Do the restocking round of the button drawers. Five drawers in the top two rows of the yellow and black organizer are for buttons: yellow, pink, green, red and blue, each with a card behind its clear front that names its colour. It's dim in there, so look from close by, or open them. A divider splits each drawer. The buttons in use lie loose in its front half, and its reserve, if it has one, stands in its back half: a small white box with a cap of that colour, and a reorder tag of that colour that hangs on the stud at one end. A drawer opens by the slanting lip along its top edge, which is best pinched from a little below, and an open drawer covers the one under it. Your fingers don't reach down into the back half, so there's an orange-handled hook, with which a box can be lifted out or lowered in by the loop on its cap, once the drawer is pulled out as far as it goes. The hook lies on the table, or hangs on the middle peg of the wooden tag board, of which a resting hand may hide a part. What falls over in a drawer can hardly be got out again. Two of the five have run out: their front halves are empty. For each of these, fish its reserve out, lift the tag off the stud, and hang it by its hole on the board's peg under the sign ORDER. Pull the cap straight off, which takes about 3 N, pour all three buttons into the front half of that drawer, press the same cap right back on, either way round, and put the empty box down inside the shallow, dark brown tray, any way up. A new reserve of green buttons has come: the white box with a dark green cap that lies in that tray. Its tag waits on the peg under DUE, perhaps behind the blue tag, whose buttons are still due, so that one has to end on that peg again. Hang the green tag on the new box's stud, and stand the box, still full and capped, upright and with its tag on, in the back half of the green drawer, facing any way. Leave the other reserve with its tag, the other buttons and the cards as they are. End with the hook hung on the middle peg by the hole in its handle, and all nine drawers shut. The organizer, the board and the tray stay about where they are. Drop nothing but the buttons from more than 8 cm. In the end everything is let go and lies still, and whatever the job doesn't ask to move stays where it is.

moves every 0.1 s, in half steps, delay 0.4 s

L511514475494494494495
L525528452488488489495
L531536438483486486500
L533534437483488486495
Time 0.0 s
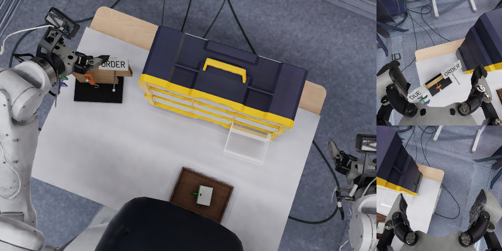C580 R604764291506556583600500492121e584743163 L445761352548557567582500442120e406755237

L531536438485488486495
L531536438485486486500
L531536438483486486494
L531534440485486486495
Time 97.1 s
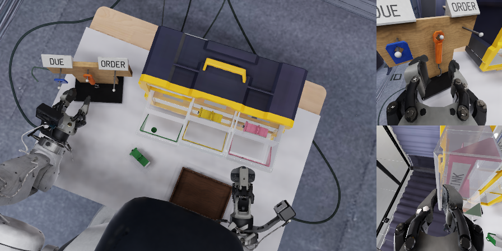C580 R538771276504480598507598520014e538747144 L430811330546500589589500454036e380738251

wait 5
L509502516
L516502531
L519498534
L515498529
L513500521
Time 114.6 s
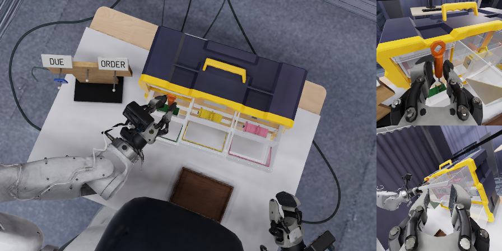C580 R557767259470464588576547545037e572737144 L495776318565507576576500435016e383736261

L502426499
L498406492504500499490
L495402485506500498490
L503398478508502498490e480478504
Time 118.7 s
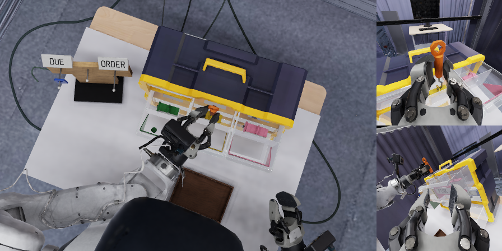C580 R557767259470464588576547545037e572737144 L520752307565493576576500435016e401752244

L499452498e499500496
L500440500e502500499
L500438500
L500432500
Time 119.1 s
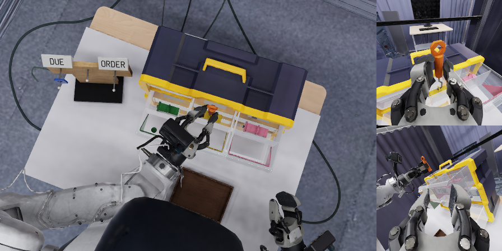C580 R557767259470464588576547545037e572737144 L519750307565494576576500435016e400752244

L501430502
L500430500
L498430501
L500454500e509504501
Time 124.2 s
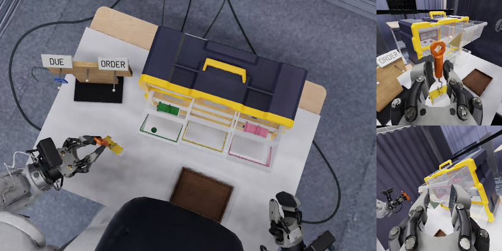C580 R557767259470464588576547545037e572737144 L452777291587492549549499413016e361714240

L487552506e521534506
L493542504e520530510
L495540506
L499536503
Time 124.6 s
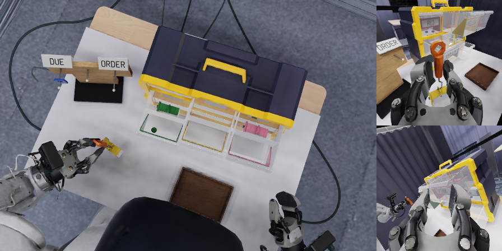C580 R557767259470464588576547545037e572737144 L449787291586492550550499413015e365722236

L497522505
L499518503
L499518503
L501518502
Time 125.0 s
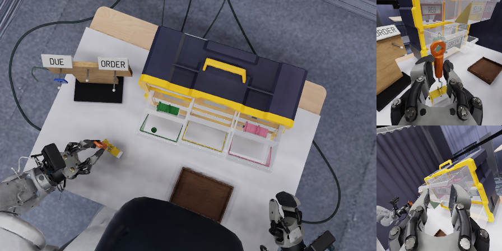C580 R557767259470464588576547545037e572737144 L447798291586493551551500414015e370730236

L501514504
L501512502
L499514503
L499514503
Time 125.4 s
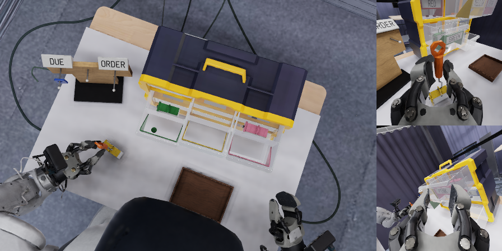C580 R557767259470464588576547545037e572737144 L447802291585493551552500414015e373733236

L501508502
hold
hold
hold
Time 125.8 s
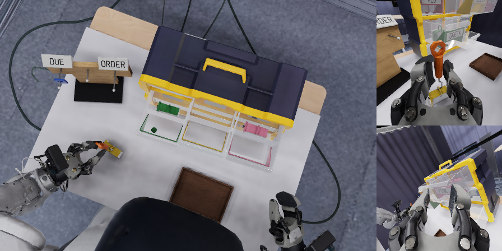C580 R557767259470464588576547545037e572737144 L447805292585493551552500414015e375735236

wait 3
L498502501
L497504499
L512504490
L524502484
L520494485
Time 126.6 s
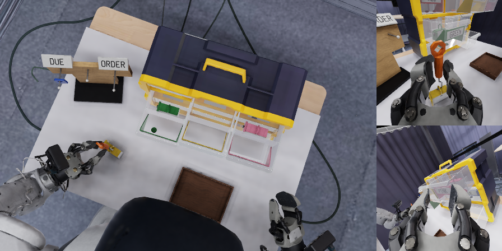C580 R557767259470464588576547545037e572737144 L447806292585493551552500414015e376736236

L509490489
L505460496
L506430500
L528410502494500502490
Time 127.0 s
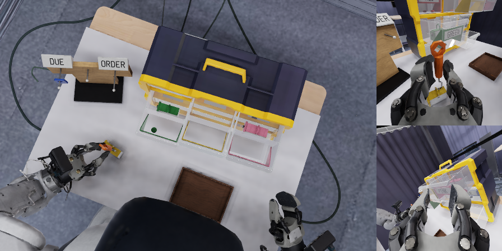C580 R557767259470464588576547545037e572737144 L449806291585493551552500414015e376737236

L549408501491500505490
L561402500490502503490
L561402502490502503490e469430548
L562402503492502502490e476436552
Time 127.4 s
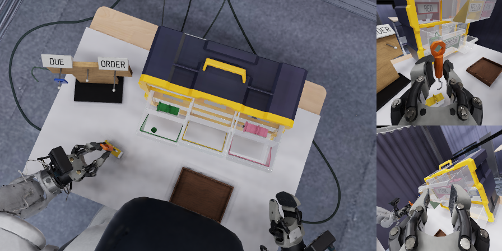C580 R557767259470464588576547545037e572737144 L452796290585494552552500415015e370729236

L566404502492504502490
L565406507
L564406511
L566408517503498497490
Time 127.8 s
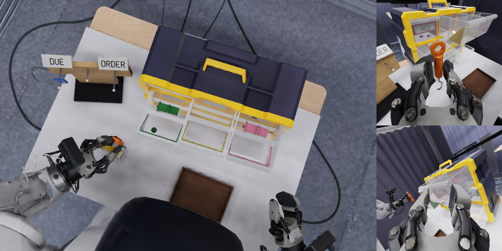C580 R557767259470464588576547545037e572737144 L462780292585500553553496415015e363717241

L570408522507496496490
L572412523510496493490e517536515
L575414524512494492490e526554517
L573434517511494494490
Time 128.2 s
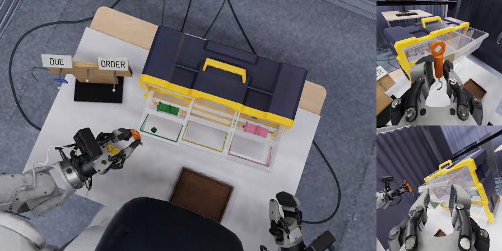C580 R557767259470464588576547545037e572737144 L477760293585504552552494415015e361710248

L569448512508494493490
L557464509505496494490
L561468506503494495490
L566474504503492497490
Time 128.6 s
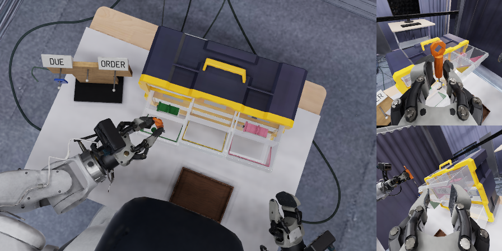C580 R557767259470464588576547545037e572737144 L489746298583499555555498417015e364715250

L565478500503494497490
L565484498501492497490e569554524
L570488497499492498490e579554525
L573488493499494498490
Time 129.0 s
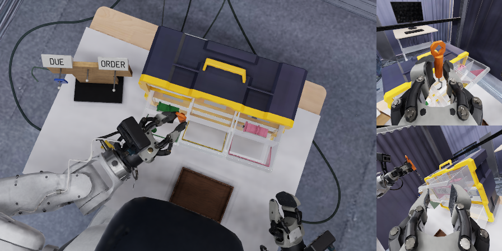C580 R557767259470464588576547545037e572737144 L502738300581494559559501419015e373730250

L572492494499492498490
L572494494500492500490
L573496492500492500490
L544496494
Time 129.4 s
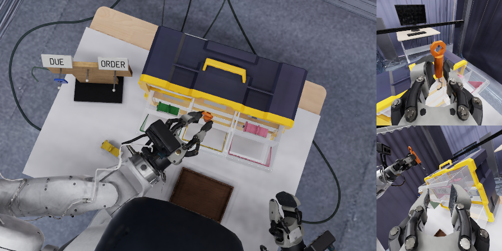C580 R557767259470464588576547545037e572737144 L516735300577493563564501423015e388743253

L546500494497496499490e557524476
L554500498498492501490e573526466
L557502494496492499490
L545502496497494499490
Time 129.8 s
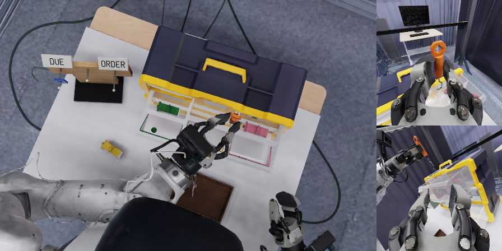C580 R557767259470464588576547545037e572737144 L530734299573492568569501427015e406751255

L534510495
L525516498500496500490e530510461
L518518498e525510454
L514522498
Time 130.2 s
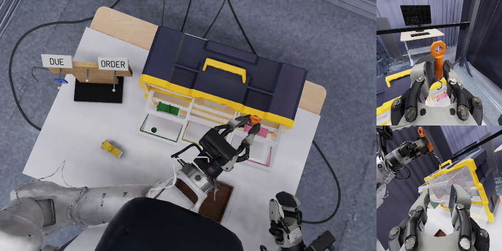C580 R557767259470464588576547545037e572737144 L541733298569492572572500431015e420756250

L511518501
L511512501
L511512501498498501490e516504470
L510510499e516504470
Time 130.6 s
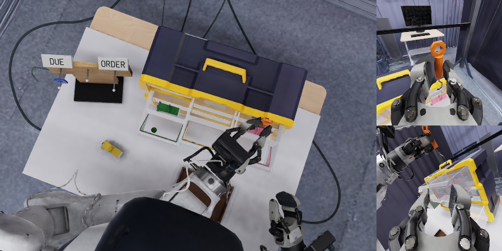C580 R557767259470464588576547545037e572737144 L547735297568492573573500432015e426757245

L506514500
L503510501
L500506500
hold
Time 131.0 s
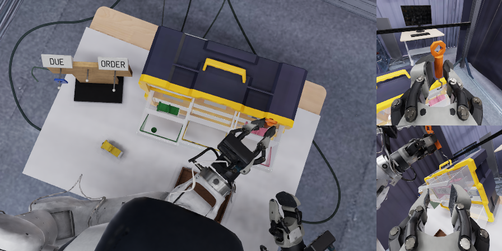C580 R557767259470464588576547545037e572737144 L549737297568492573574500432015e429758242

hold
hold
hold
hold
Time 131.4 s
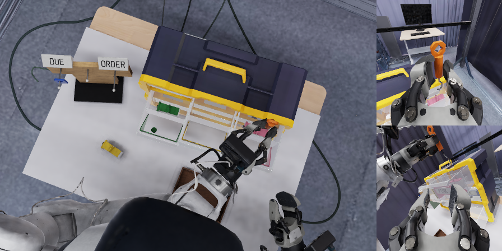C580 R557767259470464588576547545037e572737144 L550738297567492574574500433015e430758240

hold
L504518501
L508538499
L508550499
L508548498
L504544499
L502542499
L494526502
L490510503
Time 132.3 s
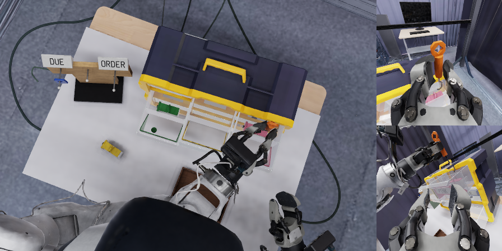C580 R557767259470464588576547545037e572737144 L551744296567492574574500432015e430758239

L482500508e485500486
L475500508e481500485
L481498506
L494494502
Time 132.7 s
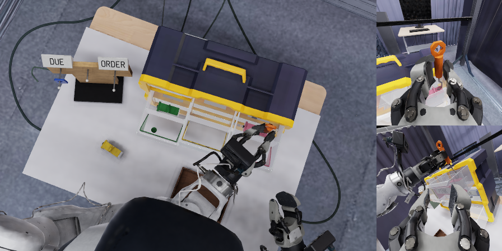C580 R557767259470464588576547545037e572737144 L551752296567493574574500433015e430758237

Re500500500 L502494499e501500510
L501486497
L499478496
Re500500500 L499482496e498500513
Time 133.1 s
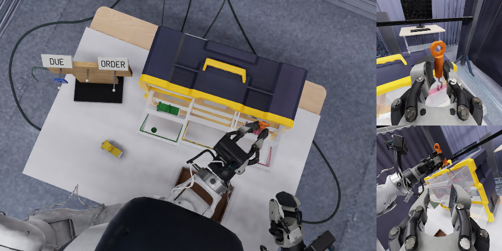C580 R557767259470464588576547545037e572737144 L548752298567493574574500433015e427758236

L499474498
Re500500500 L500476500e499498517
L499462498
L499454498
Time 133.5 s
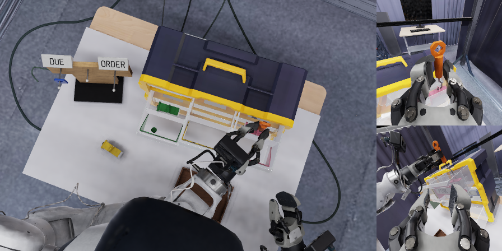C580 R557767259470464588576547545037e572737144 L548749297567493574574499433015e427758237

L502436499
Re500500500 L500456500e508498518
L502454499
L502448499
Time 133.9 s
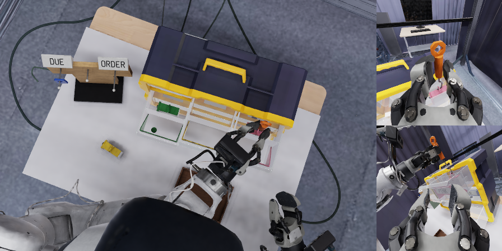C580 R557767259470464588576547545037e572737144 L547745297567494574574500433015e427758239

L500430500
L501430497
L501456497
L501480497
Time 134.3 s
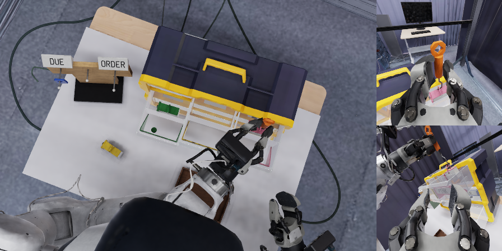C580 R557767259470464588576547545037e572737144 L548737297567494574574500433015e428758242

hold
L502496499
L502496499
L502496499
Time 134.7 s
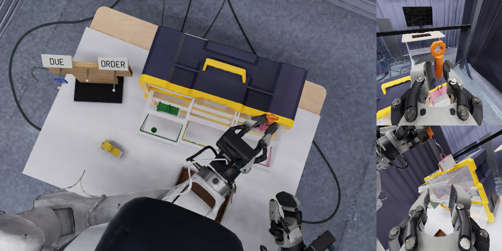C580 R557767259470464588576547545037e572737144 L547725297567493574574499433015e431757245

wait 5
L470496505500510500490
L443494512500520500490
L433492519502516499490
L434490517502518499490
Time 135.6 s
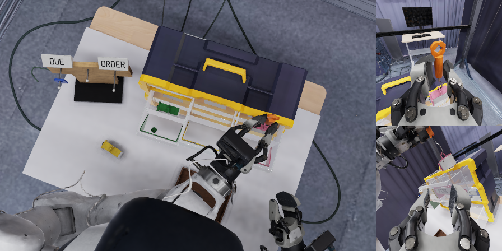C580 R557767259470464588576547545037e572737144 L548725297567493574574500433015e431757245

L430492516502522499490
L433492519503516501490e403462531
L435492519501516502490e405452530
L432488517503522501490
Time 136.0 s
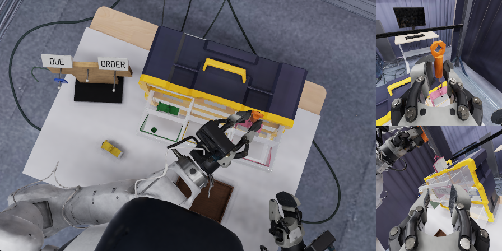C580 R557767259470464588576547545037e572737144 L539724298576493564564499423015e416755249

L435490519504518501490
L434496517503516501490
L428498512500518500490
L441500512503514501490
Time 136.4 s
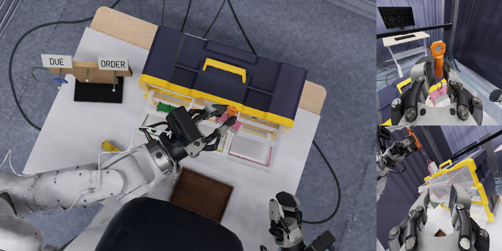C580 R557767259470464588576547545037e572737144 L526723300586493551551499414015e396747254

L441508506503512501490e433420507
L431512501501516502490e429400508
L449516504502510506490
L451518499501506504490
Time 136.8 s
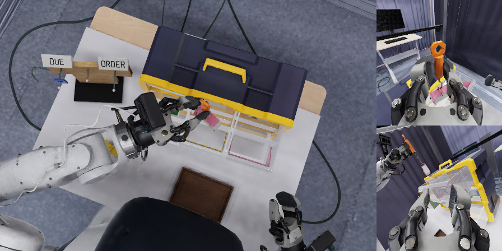C580 R557767259470464588576547545037e572737144 L513721303592492538538500408015e379734255

L439520486498510501490
L456522493499506503490
L460530487
L450532474500502500490
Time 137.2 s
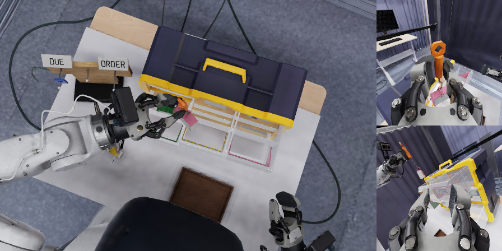C580 R557767259470464588576547545037e572737144 L502722303595491529529501404015e368719256

L462532479e488426516
L467536477e496440520
L462540466499498503490
L465540469
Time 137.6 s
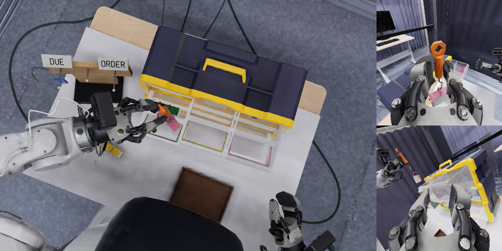C580 R557767259470464588576547545037e572737144 L493725300596490526526501403015e362707255

L470544465497494503490
L469550462498492501490
L473546462496494501490
L473550469496494501490
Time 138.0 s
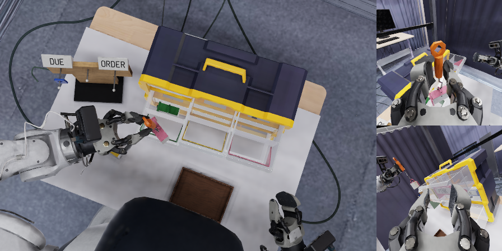C580 R557767259470464588576547545037e572737144 L485732294596491526526501403015e361693259

L475556466498492501490
L478550476498492501490
L483552478498494501490
L485562478498494501490
